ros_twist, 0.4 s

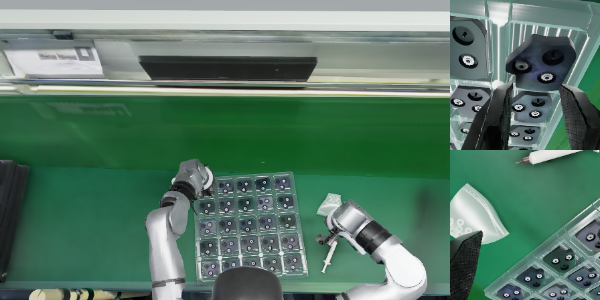R 228 -231 88, 0 0 -100, -75 67 0, 82. L 354 96 25, 4 -23 -97, 98 19 0, 33. Camera 56 31 1057, 37 2 -93, 2 -100 -1

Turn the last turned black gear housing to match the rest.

right_twist: {linear: {x: 0.000, y: 0.000, z: 0.000}, angular: {x: 0.00, y: 0.00, z: 0.00}}
right_gripper: {position: 0.082}
left_twist: {linear: {x: -0.001, y: 0.000, z: -0.011}, angular: {x: 0.01, y: 0.00, z: 0.01}}
left_gripper: {position: 0.046}
